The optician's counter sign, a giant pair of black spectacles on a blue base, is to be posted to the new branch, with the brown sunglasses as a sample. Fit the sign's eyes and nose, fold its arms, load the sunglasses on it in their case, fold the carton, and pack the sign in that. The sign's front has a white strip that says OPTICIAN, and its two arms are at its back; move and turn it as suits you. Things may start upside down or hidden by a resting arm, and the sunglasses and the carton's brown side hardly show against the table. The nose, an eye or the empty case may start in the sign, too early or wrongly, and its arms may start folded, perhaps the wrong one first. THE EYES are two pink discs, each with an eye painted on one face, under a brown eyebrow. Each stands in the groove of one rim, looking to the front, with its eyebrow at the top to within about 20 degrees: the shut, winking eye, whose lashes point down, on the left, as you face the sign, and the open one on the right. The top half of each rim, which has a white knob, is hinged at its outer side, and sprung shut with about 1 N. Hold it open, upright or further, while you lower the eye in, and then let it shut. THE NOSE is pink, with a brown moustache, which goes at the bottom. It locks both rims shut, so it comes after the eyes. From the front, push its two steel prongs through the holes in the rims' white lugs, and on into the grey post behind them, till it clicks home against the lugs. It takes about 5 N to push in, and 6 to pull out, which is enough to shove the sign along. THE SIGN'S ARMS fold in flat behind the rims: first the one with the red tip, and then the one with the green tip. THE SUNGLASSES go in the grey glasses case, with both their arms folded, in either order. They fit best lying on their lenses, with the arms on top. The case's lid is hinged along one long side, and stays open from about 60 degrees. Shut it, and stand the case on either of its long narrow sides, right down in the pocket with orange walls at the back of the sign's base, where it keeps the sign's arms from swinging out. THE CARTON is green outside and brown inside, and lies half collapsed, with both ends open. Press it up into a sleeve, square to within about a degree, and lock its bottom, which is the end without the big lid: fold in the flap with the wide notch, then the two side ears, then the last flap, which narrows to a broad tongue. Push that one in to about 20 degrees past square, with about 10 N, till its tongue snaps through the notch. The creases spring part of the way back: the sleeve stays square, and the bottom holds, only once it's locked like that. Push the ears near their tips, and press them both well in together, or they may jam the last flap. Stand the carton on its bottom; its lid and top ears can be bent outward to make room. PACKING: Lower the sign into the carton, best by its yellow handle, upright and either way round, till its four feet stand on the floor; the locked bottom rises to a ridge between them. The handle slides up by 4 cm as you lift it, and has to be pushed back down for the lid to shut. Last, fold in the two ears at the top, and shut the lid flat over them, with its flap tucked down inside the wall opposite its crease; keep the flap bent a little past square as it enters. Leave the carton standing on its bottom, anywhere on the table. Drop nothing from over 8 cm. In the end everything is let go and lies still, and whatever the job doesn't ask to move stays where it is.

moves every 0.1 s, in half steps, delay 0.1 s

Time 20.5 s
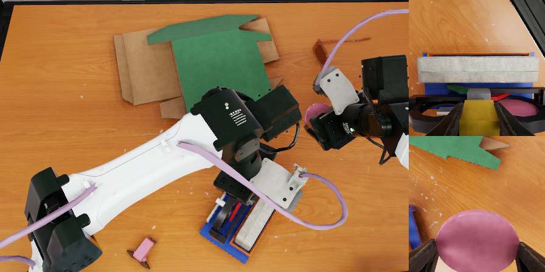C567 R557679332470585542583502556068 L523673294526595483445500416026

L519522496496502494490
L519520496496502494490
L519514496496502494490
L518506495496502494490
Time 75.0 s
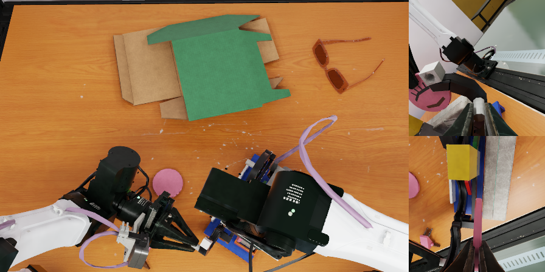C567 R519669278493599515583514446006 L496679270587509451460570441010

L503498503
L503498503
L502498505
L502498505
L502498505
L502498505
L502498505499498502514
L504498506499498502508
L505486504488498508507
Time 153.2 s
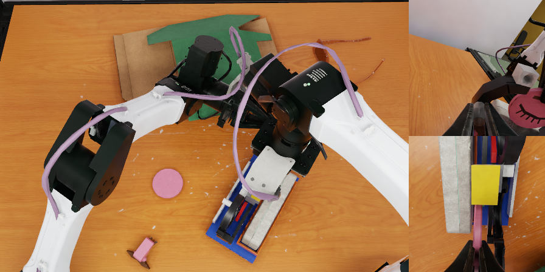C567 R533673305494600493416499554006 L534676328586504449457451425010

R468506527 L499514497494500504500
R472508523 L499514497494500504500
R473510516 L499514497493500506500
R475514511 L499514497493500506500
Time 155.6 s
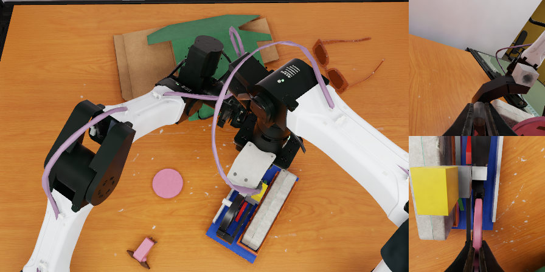C567 R526677308495600493415499552006 L534676329586503449457451425010

R504498500 L499514497493500506500
R504498500 L499512497494500504500
R504498500 L499514497494500504500
L499514497493500506500
L499514497493500506500
L499514497493500506500
R502504501 L499514497493500506500
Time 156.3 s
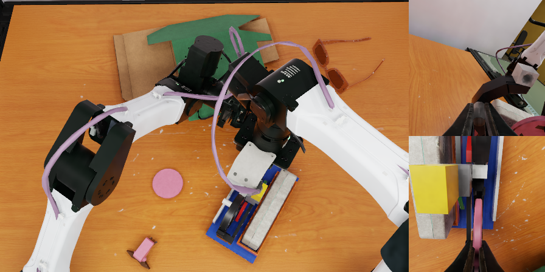C567 R526677309495600493415499552006 L534676329586503449457451424010

R500508500 L499514497493500506500
R500518500 L499514497494500504500
R499522502 L499512497494500504500
R497518503 L499514497493500506500
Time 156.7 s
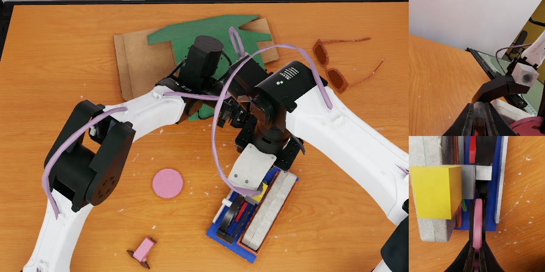C567 R527679308496600492415501552006 L534676329586504449457451424010

R495514507 L499514497493500506500
R494512504 L499514497493500506500
R495516502 L499514497493500506500
R495518502 L499514497493500506500
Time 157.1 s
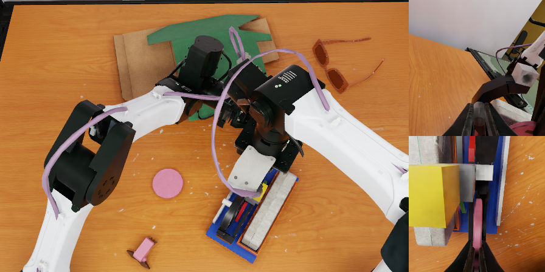C567 R527681308496600493415501552006 L534676329586504449457451424010

R495524502 L501512498494500504500
R495528502 L501512498494500504500
R495528502 L499514497493500506500
R495528502 L499514497493500506500
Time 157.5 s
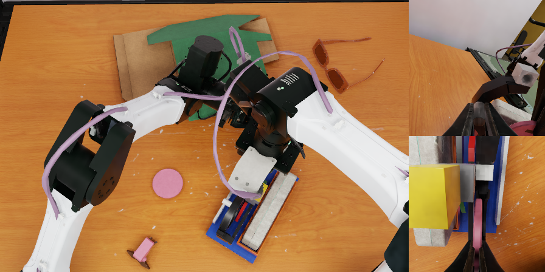C567 R527681308495600494415499552006 L534676329586504449457451425010

R495528502 L499514497493500506500
R495528502 L499514497493500506500
R495528502 L499514497494500504500
R495528502 L499512497494500504500
R495528502 L499514497493500506500
R495528502 L499514497493500506500
R495528502 L499514497493500506500
R495528502 L499514497493500506500
R495528502 L499514497494500504500
R495528502 L499512497494500504500
R495528502 L499514497493500506500
R495524502 L499514497493500506500
R497518503 L499514497493500506500
R497508501 L499514497493500506500
R497500501 L499514497494500504500
R497492501 L499512497494500504500
R497484503 L499514497493500506500
R490484507 L499514497493500506500
R487482510 L499514497493500506500
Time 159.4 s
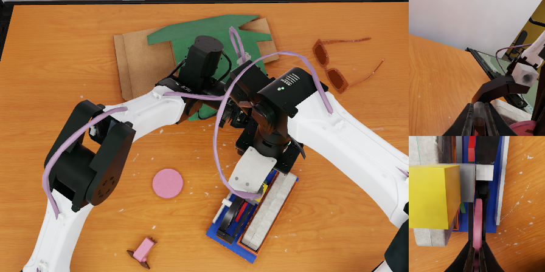C567 R527680308496600494415499552006 L534676329586503449457451425010

R488484508 L499514497493500506500
R489486504 L499514497493500506500
R493488501 L499512497494500504500
R495488502 L499512497494500504500
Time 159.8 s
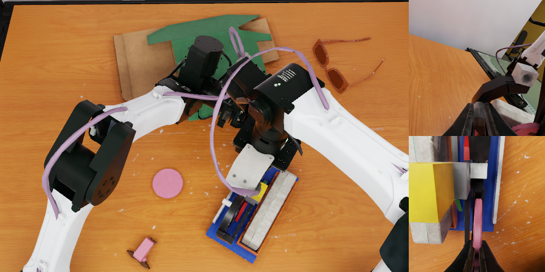C567 R526680309496600494415500552006 L534676329586503449457451424010

R494488504 L499514497493500506500
R494488504 L499514497493500506500
R494488504 L499514497493500506500
R494488504 L499514497493500506500
R494488504 L499512497494500504500
R494490504 L499512497494500504500
R496494500 L499512497493500506500
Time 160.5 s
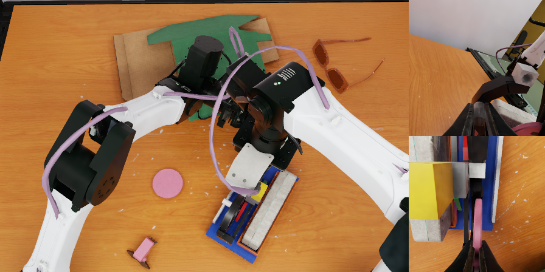C567 R526679309496600494415499552006 L534676329586503449457451424010

L499514497493500506500
L499514497493500506500
R498504499 L499514497493500506500
R498506499 L499512497494500504500
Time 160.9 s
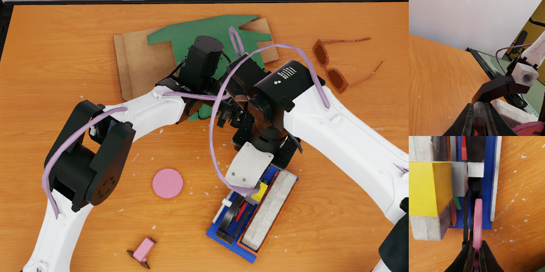C567 R526678310496600494415499552006 L534676329586503449457451425010

R498514499 L501512498494500504500
R498520499 L499514497493500506500
R498522499 L499514497493500506500
R499528497 L499514497494500504500
R499530497 L499514497493500506500
R499532497 L499514497493500506500
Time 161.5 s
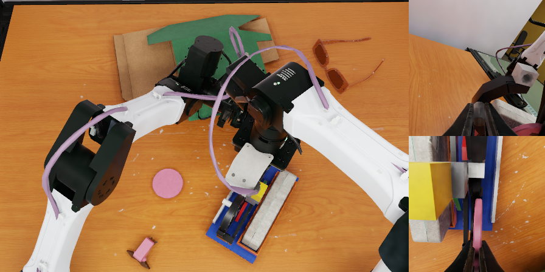C567 R526680309496600494415500552006 L534676329586503449457450425010

R499530497 L499514497493500506500
R498528499 L499514497493500506500
R497522501 L499512497494500504500
R497520503 L499512497496500505500
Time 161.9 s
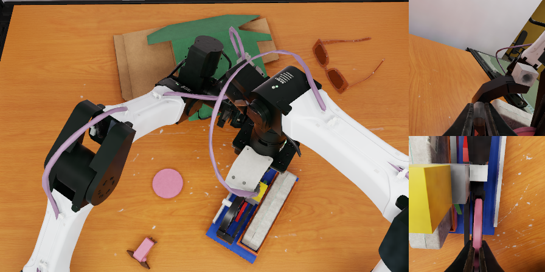C567 R526682309496600493415500552006 L534676329586503449457451425010

R497516503 L499512497493500506500
R497516503 L499514497493500506500
R497516503 L501512498493500506500
R497516503 L501512498494500504500
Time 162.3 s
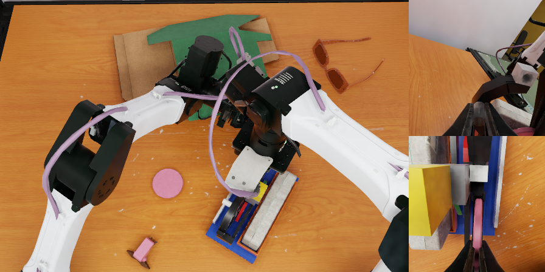C567 R526682309496600493415501552006 L534676329586504449457451424010

R497516503 L499512497494500504500
R497514503 L499512497493500506500
R497508503 L499514497494500504500
R497502503 L499514497494500504500
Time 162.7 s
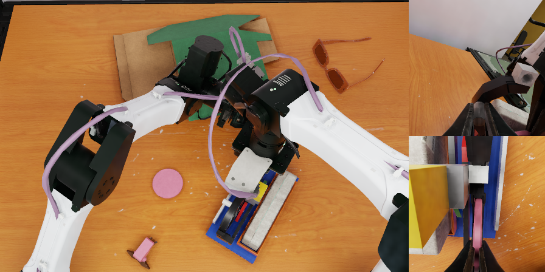C567 R526684309496600493415501552006 L534676329586504449457450425010

L499514497493500506500
L499512497494500504500
L499512497494500504500
L500514496493500506500
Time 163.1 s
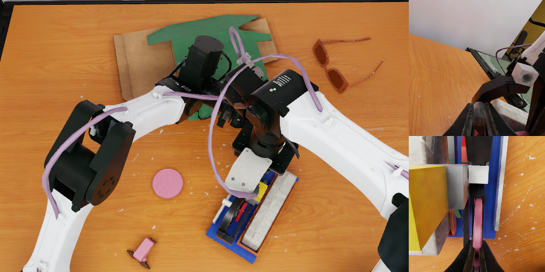C567 R526684309497600493415501552006 L534676329586504449457450425010

L499514497494500504500
L499514497496500505500
L499514497494500504500
L499514497493500506500
L499512497493500506500
R497500503501500503514 L499512497493500506500
R497500501501500503512 L499514497493500506500
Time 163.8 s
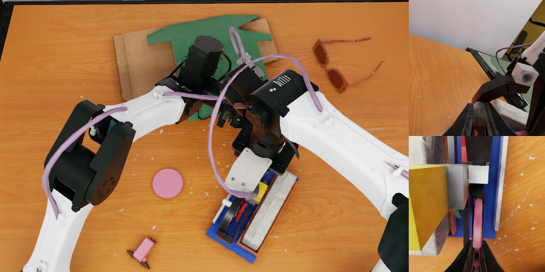C567 R526684309496600493415501552007 L534676329586504449457451425010

R499500502499500502510 L499512497494500504500
R507500494 L501512498494500504500
R507500494 L499512497494500504500
R507500494 L499512497493500506500
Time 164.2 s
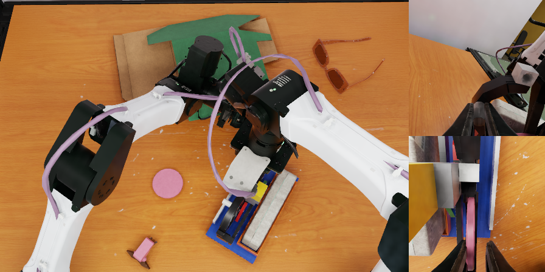C567 R525684310494600494415498552018 L534676329586504449457450425010

R508492492 L499512497496500505500
R508484492 L499512497496500505500
R507468490 L499512497494500504500
R507452488 L499512497493500506500
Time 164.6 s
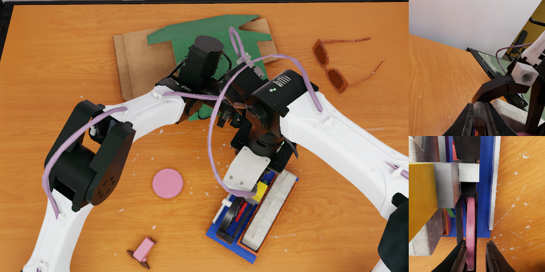C567 R525684310494600494415498552018 L534676329586504449457451424010

R507438488 L499512497493500506500
R508432486 L499512497493500506500
R515434480498502499500 L500512496493500506500
R522436475499502502500 L502512496494500504500
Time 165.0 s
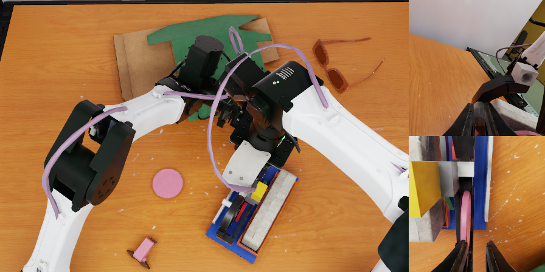C567 R524679311493600495415497552018 L534676329586504449457450425010

R543448462501508507500 L502512496494500504500
R555448459506510516500 L500512496494500504500
R555456461507510514500 L500512496496500505500
R551466470507512514500 L500512496496500505500
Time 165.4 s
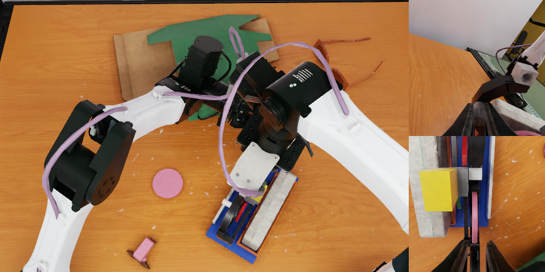C567 R527673307488599497416491554018 L534677329586504449457450425010

R538478479505510513500 L500512496493500506500
R536490479503508512500 L501510498494500504500
R535486480504508511500 L502510496494500504500
R528482482506506511500 L502510496494500504500
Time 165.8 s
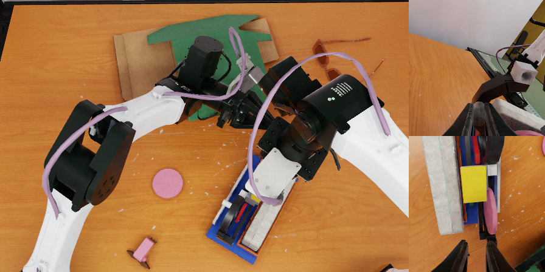C567 R532671304481598501420484558018 L534677329586504449457450425010

R525482483507504510500 L502510496
R525486483505504509500 L502510496
R527486484503504508500 L502510496
R524488486502502505500 L502510496
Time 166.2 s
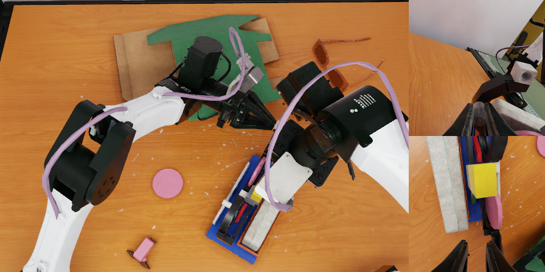C567 R534670303476597505423478560018 L534677329586504449458449425010

R517490486 L502510496
R513492486 L502508496
R512494488 L502508496
R512494488 L502508496
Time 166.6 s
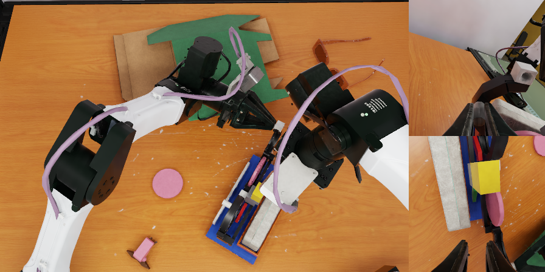C567 R536669303473596506424475560018 L534677329586504449458449425010

R512494488 L500508496
R512494488 L502508496
R512494488 L502508496
R513494486 L499508497
R512494488 L499508497
R512496488 L502508496
R511500490 L502508496
R511500490 L502508496
